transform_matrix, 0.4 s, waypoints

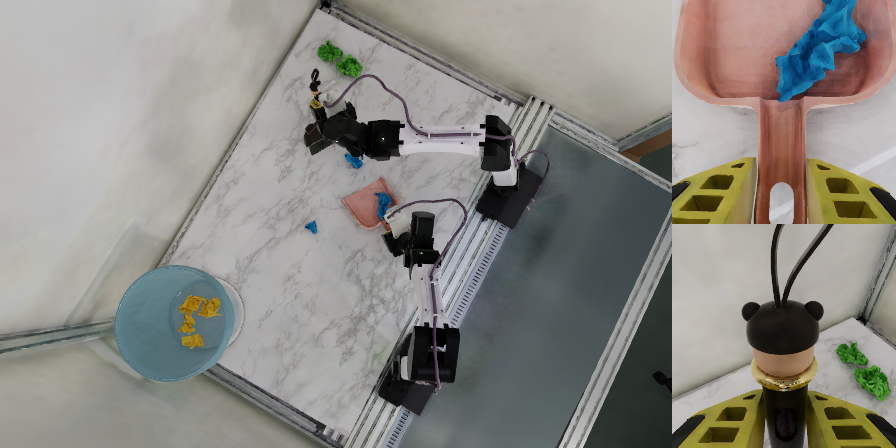R 552 -190 263, 81 -45 -37, -49 -87 -1, 22. L 219 -19 50, 46 -20 -87, -50 -86 -6, 25. Camera 282 197 1344, 7 -12 -99, -87 -49 0
right matrix: 0.318 -0.493 0.810 0.552 -0.193 -0.870 -0.454 -0.190 0.928 -0.012 -0.372 0.263; gripper: 0.022
left matrix: 0.735 -0.502 0.456 0.219 -0.465 -0.863 -0.200 -0.019 0.493 -0.065 -0.867 0.050; gripper: 0.025

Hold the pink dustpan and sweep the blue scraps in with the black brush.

right matrix: 0.353 -0.466 0.811 0.561 -0.170 -0.885 -0.434 -0.185 0.920 0.015 -0.392 0.219; gripper: 0.000
left matrix: 0.746 -0.498 0.442 0.243 -0.457 -0.866 -0.205 -0.036 0.484 -0.049 -0.873 0.059; gripper: 0.014
